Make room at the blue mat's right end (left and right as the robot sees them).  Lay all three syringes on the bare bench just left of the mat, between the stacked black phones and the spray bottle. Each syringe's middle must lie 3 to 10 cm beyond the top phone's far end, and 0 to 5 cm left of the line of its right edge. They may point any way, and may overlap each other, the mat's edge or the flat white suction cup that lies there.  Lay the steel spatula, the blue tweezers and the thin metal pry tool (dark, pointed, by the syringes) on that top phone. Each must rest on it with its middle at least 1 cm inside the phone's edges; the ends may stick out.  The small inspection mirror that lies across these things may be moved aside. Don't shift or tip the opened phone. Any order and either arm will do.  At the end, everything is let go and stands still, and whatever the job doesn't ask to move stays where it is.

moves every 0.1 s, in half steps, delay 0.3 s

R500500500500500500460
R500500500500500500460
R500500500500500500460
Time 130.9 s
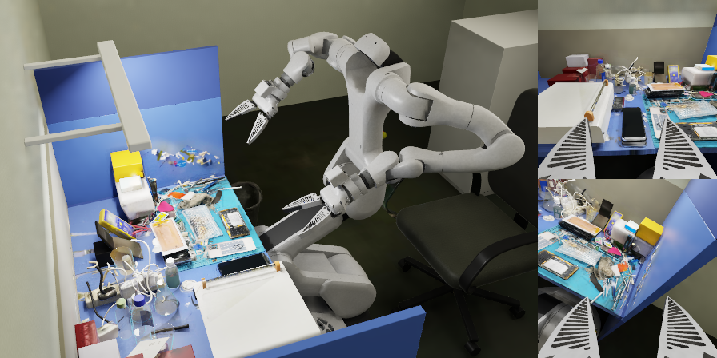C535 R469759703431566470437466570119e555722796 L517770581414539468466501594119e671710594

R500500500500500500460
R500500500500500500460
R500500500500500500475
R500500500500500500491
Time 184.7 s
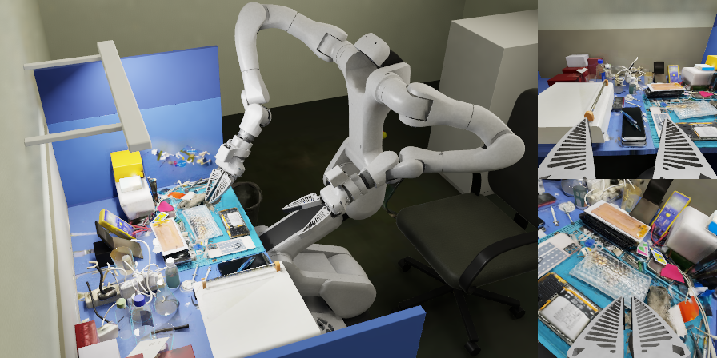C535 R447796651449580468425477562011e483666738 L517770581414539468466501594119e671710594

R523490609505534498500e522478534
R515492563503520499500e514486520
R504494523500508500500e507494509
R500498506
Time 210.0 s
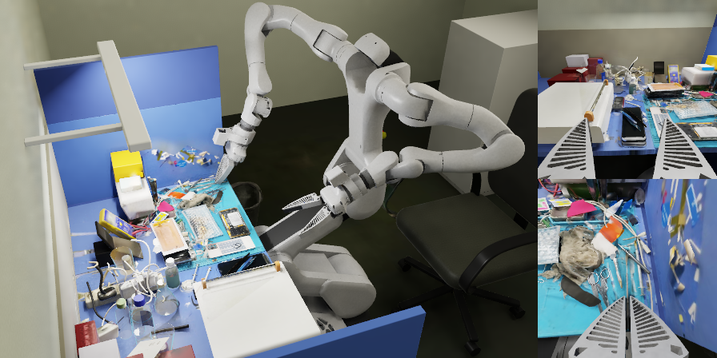C535 R451807690455588487470499595004e496679769 L517770581414539468466501594119e671710594

R502446494506502502496
R504436484511502504496
R504430474511500506496
R505432476511500506496
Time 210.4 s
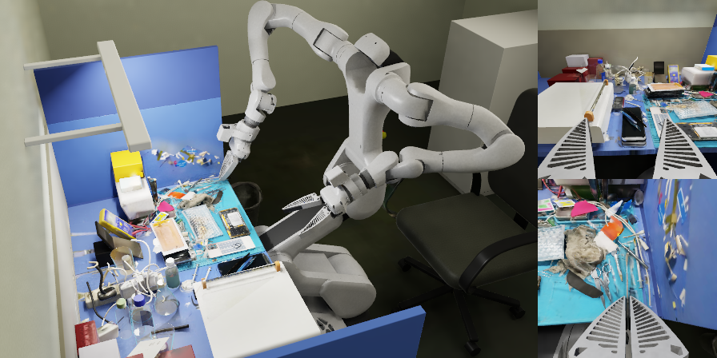C535 R454803691455589488470498595004e498678772 L517770581414539468466501594119e671710594

R499456485507500505496e482450461
R496482494e490462475
R493492502
R497496501
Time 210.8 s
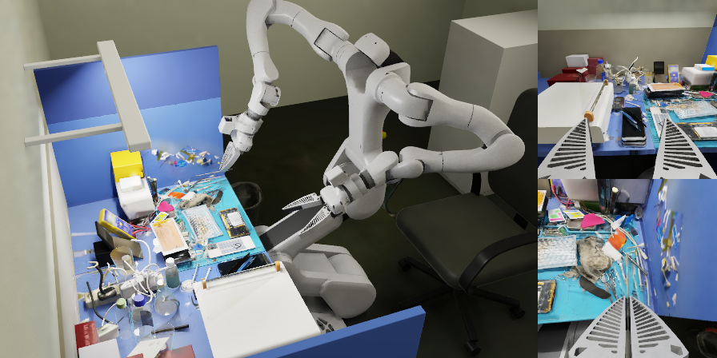C535 R456791687453588495471490595004e494673766 L517770581414539468466501594119e671710594

hold
hold
hold
hold
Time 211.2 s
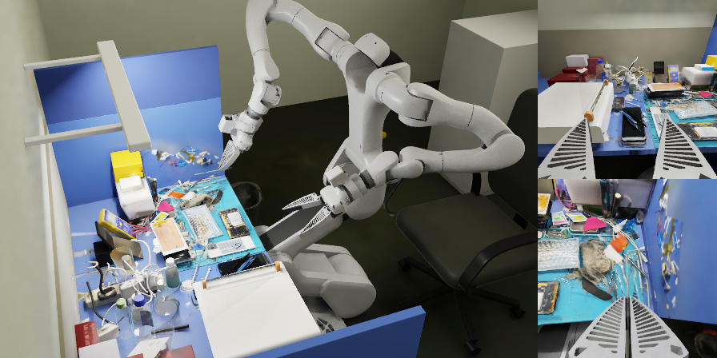C535 R455789687452588495470489595004e493669763 L517770581414539468466501594119e671710594

R496500499e498502499
R487502484501494503496e492504488
R472502460504484506496e480510473
R468506432506474507496e469518456
R467512413508468507496e462528441
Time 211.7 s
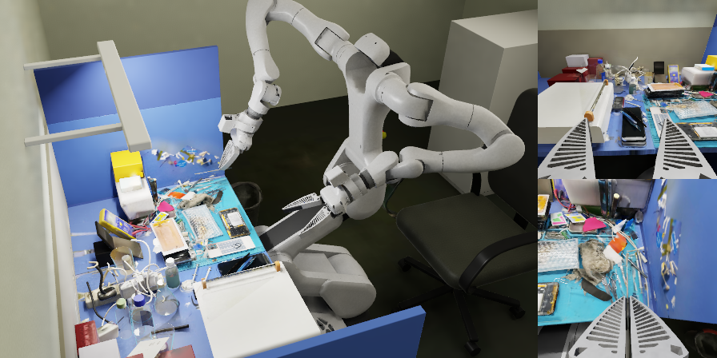C535 R454789686452587495471489595004e492669762 L517770581414539468466501594119e671710594

R471516391510462508496e458538429
R482520367510460508496e459550416
R495524349506458507496e462564409
R511526333505458504496e468576403
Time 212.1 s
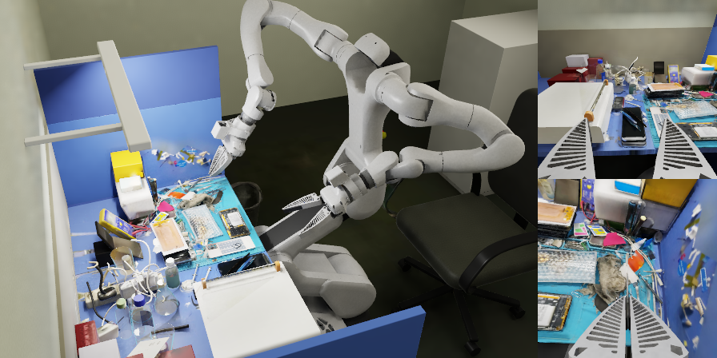C535 R446788671447584489455483588004e487672754 L517770581414539468466501594119e671710594

R532526324504460501496e477588397
R549526320500462500496e489598393
R562526329497466497496e502604398
R572524341496472492496e516606401
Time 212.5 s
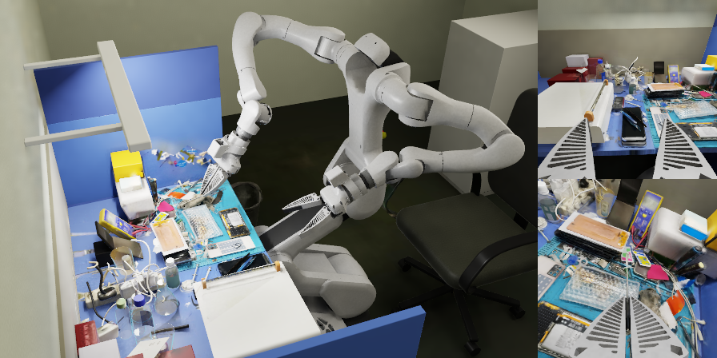C535 R443788638447581476434478571004e480684736 L517770581414539468466501594119e671710594

R578526361496480488496e530606404
R579528382496486483496e539602412
R574532406497490480496e548596424
R570538428500492478496e553586432
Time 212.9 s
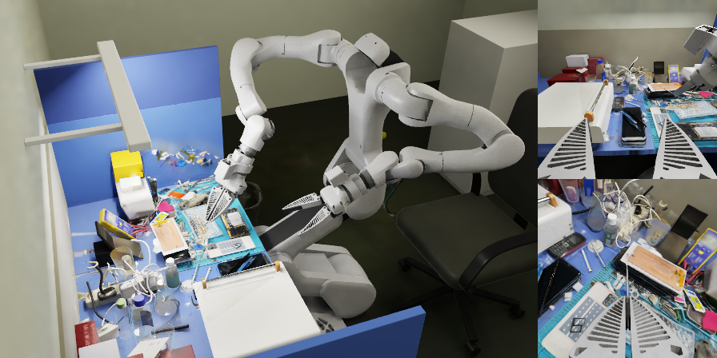C535 R452787603454580462420481557004e481702716 L517770581414539468466501594119e671710594

R568544449500496477496e553574443
R564544466500498477496e549562454
R552542481501500479496e542548467
R542536490502500484496e533536476
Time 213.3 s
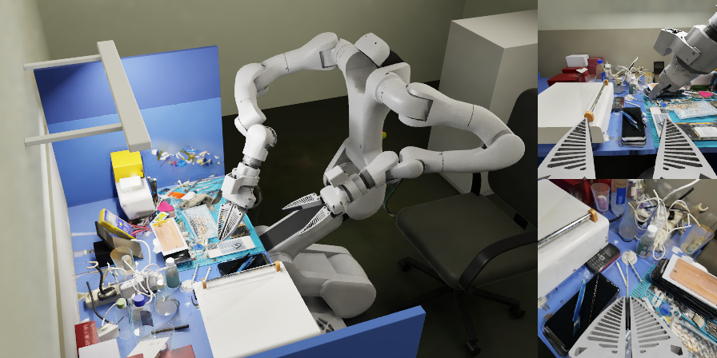C535 R464790584466583456415492552004e489719701 L517770581414539468466501594119e671710594

R527524495502498490496e523522485
R515514499e511512493
R506508500
R502504501
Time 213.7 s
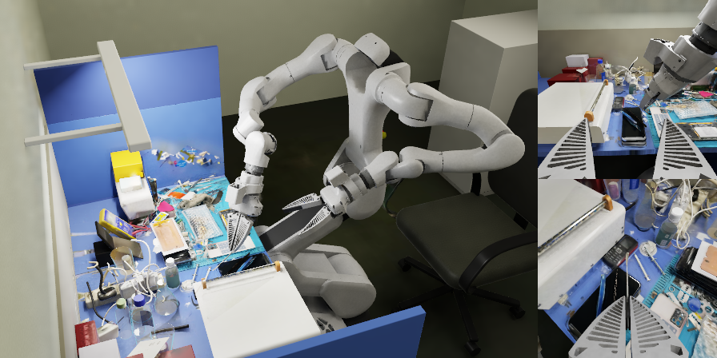C535 R472796580476587456415502552004e496727695 L517770581414539468466501594119e671710594

hold
hold
hold
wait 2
R500512500
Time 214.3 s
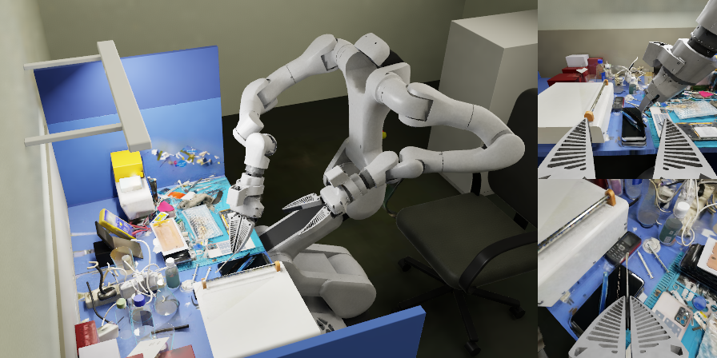C535 R473797579477587457414503552004e498728694 L517770581414539468466501594119e671710594

R500524500
R502530501
R504524501e491492507
R504514501e486486508
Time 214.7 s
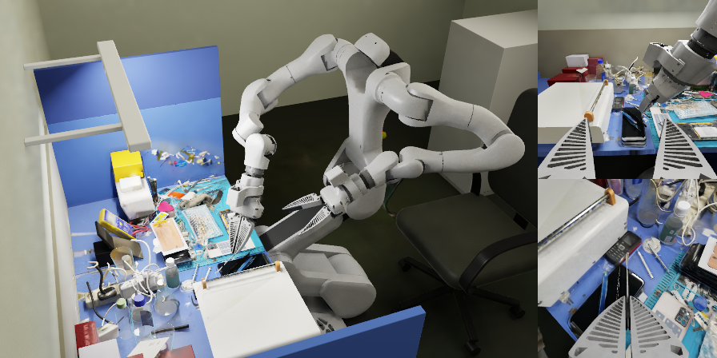C535 R473798579477587456414503551004e498728694 L517770581414539468466501594119e671710594

R490494498499502502514
R492494499499502502510
R496492500500502500508
R496488500e483478504
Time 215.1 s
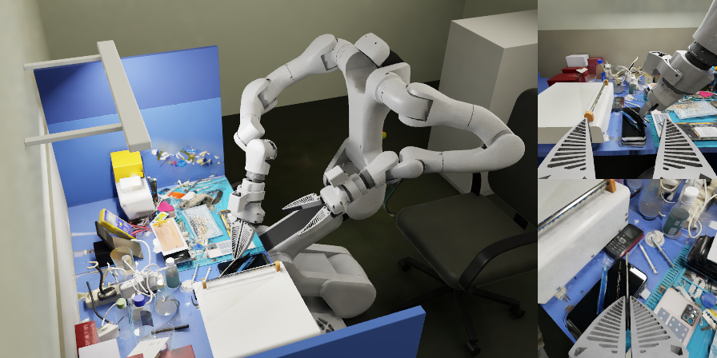C535 R474802580478587457414504551005e497728695 L517770581414539468466501594119e671710594

R494450500e473456505
R485410499
R484432498
R487472500
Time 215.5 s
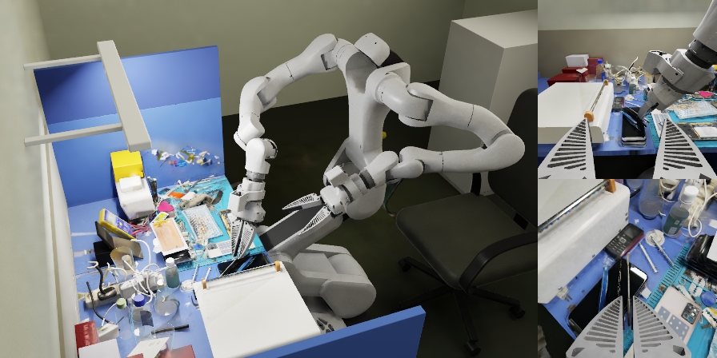C535 R475801580479588457415505552013e496726695 L517770581414539468466501594119e671710594

R495494502
R496494500
R497494501
R497496501
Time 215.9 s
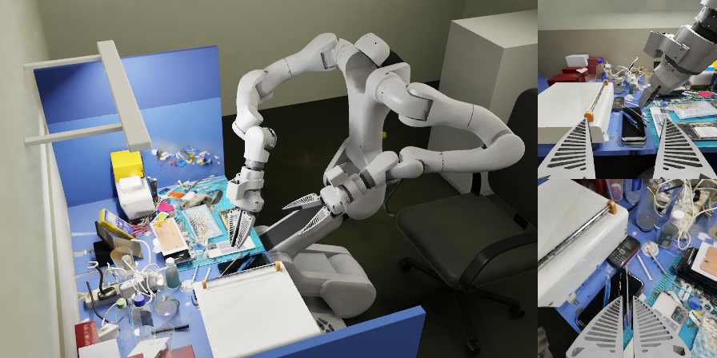C535 R474792580478587457415504552013e493720695 L517770581414539468466501594119e671710594

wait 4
R494500504501498503500e497496503
R482502514503496510500e489488511
R464506533506494517500e478474524
R440502550509496522500e468460533
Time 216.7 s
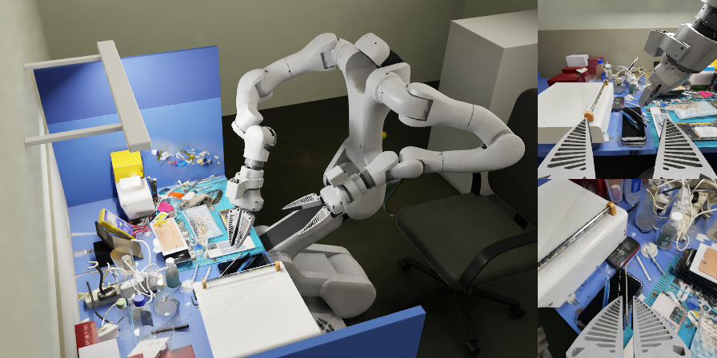C535 R473791580477587457415504552013e492720696 L517770581414539468466501594119e671710594

R419498568511496528500e462446543
R407498589514494531500e460432555
R396496611517496530500e460422566
R391494632517498528500e466412575
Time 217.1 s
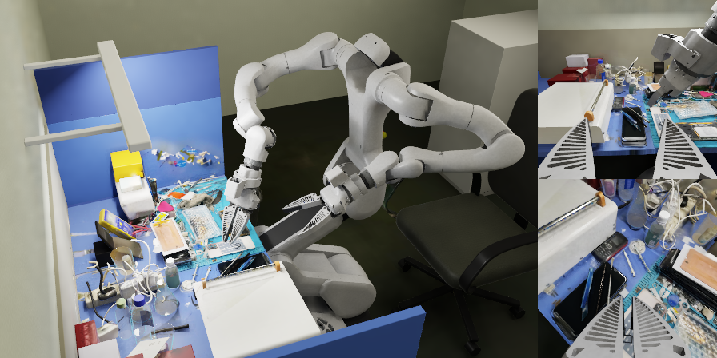C535 R466793589469587461413490548013e488714701 L517770581414539468466501594119e671710594

R390490651518500526500e473408584
R397486666518504522500e481406589
R412482672515508516500e493408592
R431482673513510511500e504412591
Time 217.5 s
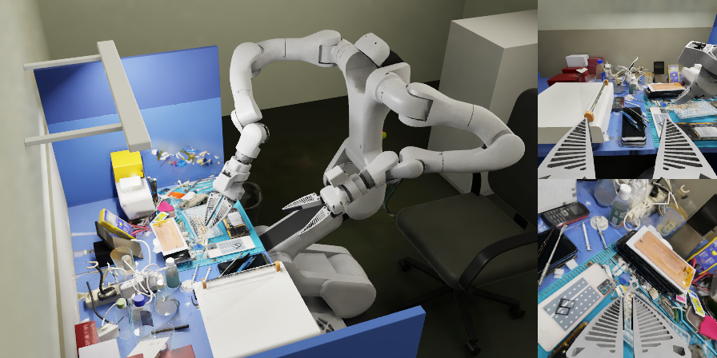C535 R447796614453584472416467542013e481700714 L517770581414539468466501594119e671710594

R450482663511510506500e512420588
R468482648507512503500e518432582
R484484627504512501500e522444572
R497486599500510500500e522456560
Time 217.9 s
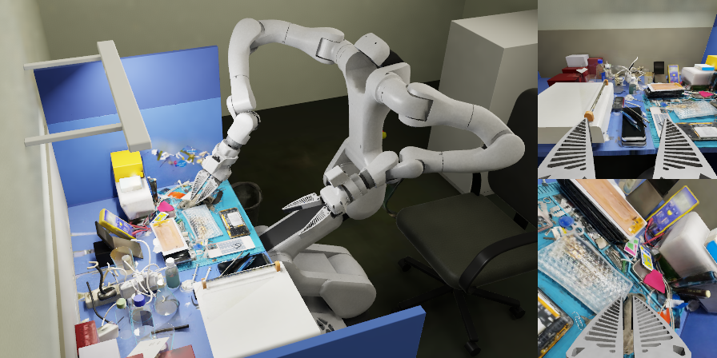C535 R433797651445582486421454541013e480683732 L517770581414539468466501594119e671710594

R503488567498508499500e520468544
R502492535e512482526
R500496511e505494510
hold
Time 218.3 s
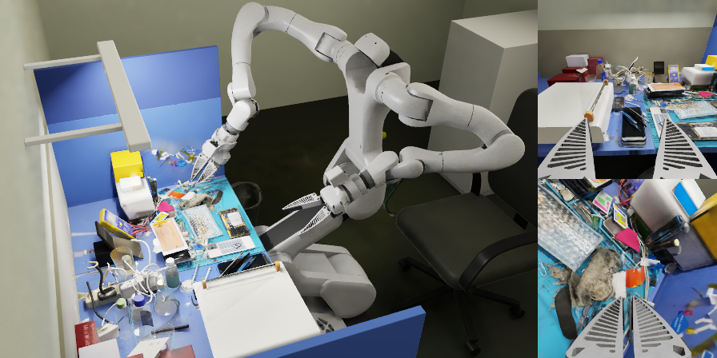C535 R431796677445583494424453545013e484673745 L517770581414539468466501594119e671710594

hold
hold
hold
hold
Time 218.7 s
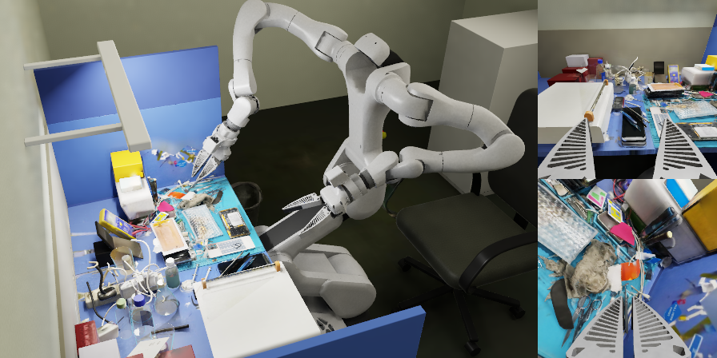C535 R431795680444583494425453546013e485671748 L517770581414539468466501594119e671710594

hold
R497510501
R494518504
R495524507501498498500
R498526506
R497522507e497500490
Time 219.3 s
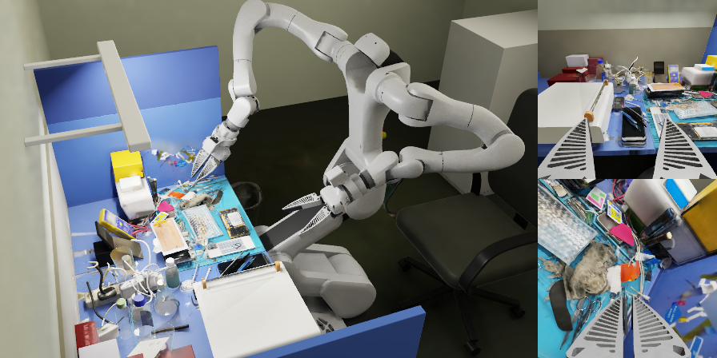C535 R430795679444582493425453546013e485671748 L517770581414539468466501594119e671710594

R498522506501498498500e497498490
R496514500
R493510502
R499514504502498501500
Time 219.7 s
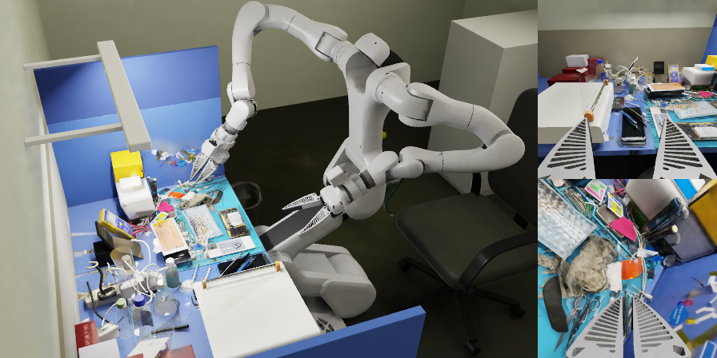C535 R430799681445583493424454546013e485672748 L517770581414539468466501594119e671710594

R501516503
R500514504
R500514504
R500514504
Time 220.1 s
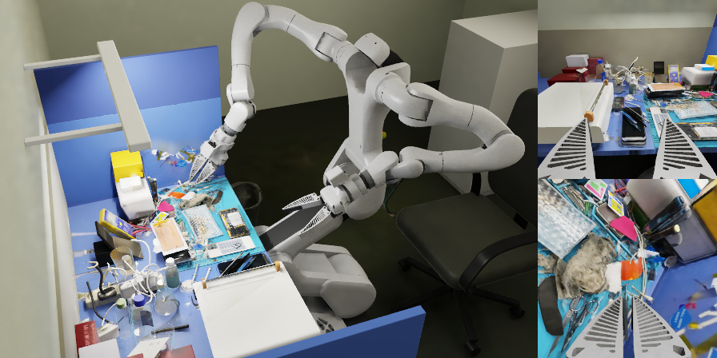C535 R428801681444583492424453544013e484672747 L517770581414539468466501594119e671710594

R500514504
R501512503e498496493
R501512503e497494490
R500508500
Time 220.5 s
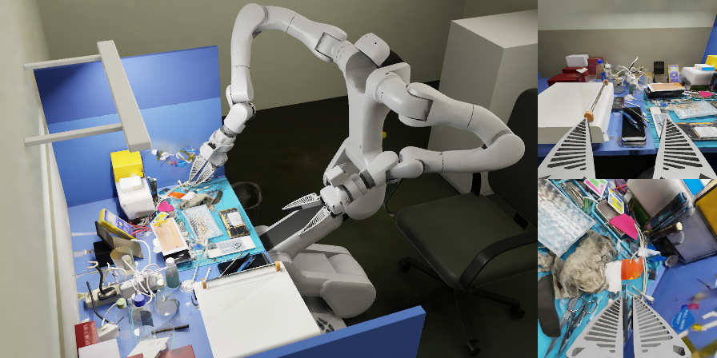C535 R427802681444583492424453544013e484673747 L517770581414539468466501594119e671710594

R497504501
R499504502
R499506502
R499506502
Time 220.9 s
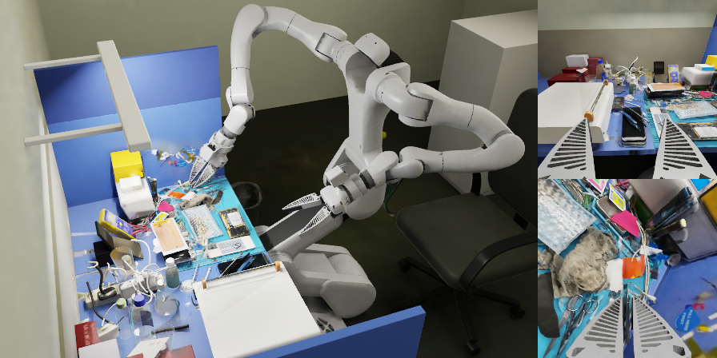C535 R427804681445583492423453544013e484673746 L517770581414539468466501594119e671710594

R499508502
R501510503
R501512503
R503512503
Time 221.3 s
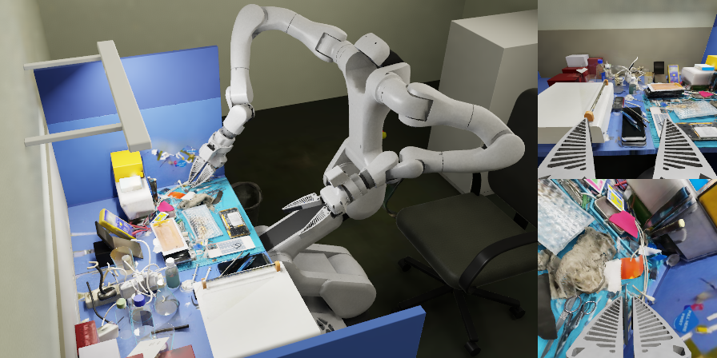C535 R427804682444583492424453544013e484673746 L517770581414539468466501594119e671710594

R503510503
R503508503
R501508503
R503508503500500500487
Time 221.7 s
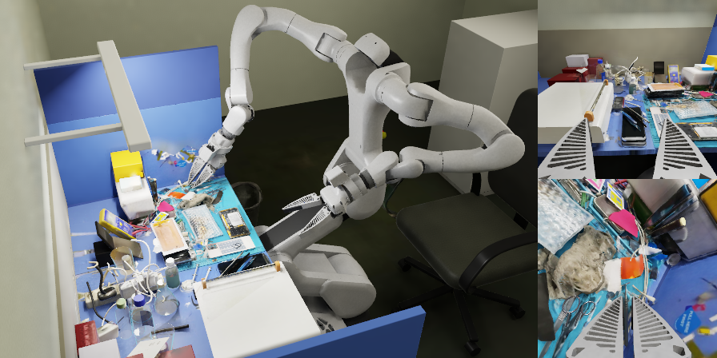C535 R426805682444583492424453544013e484674746 L517770581414539468466501594119e671710594

R504508501500500500486
R504508501
R505508504
R505508504
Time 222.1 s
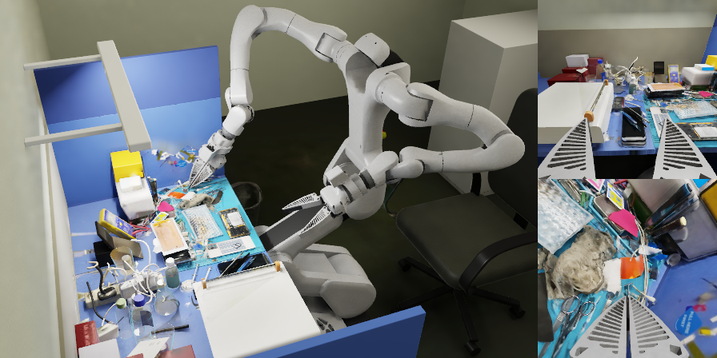C535 R426805682444582492424453544000e484674746 L517770581414539468466501594119e671710594

R505508504
R505508504
R505508504
R505508504
R505508504
R506502500
R509494499
R508494501501500498514
R506496502501500498512
R501498503501500498510
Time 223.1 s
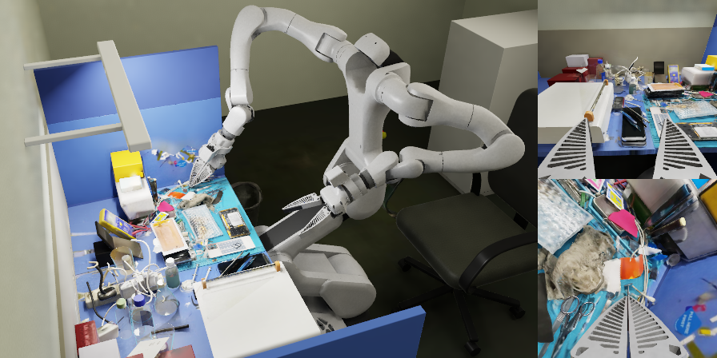C535 R426805682444582492424453544000e484674746 L517770581414539468466501594119e671710594

hold
hold
hold
hold
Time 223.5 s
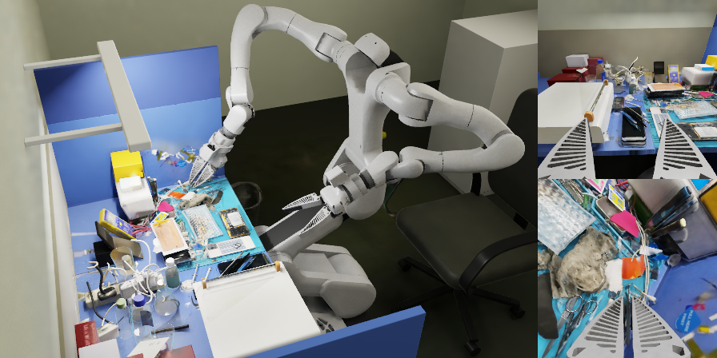C535 R427804681445583492423453544011e484673746 L517770581414539468466501594119e671710594

hold
hold
hold
hold
